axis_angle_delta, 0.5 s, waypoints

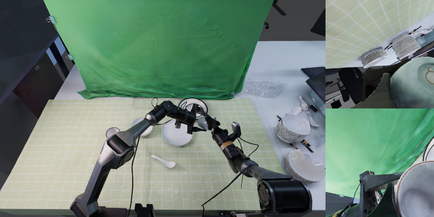R 382 -201 194, 92 38 -11, 5 -39 -92, 71. L 387 -176 183, 5 -88 -48, 87 -20 45, 65. Camera -104 -9 875, 63 4 -77, 6 -100 -1

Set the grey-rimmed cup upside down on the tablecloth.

right position: 0.0 0.0 0.1; rotation: 0.69 -0.15 -0.71 0.5; gripper: 9.9
left position: -0.2 0.0 0.0; rotation: 0.36 0.45 -0.82 0.5; gripper: 2.5
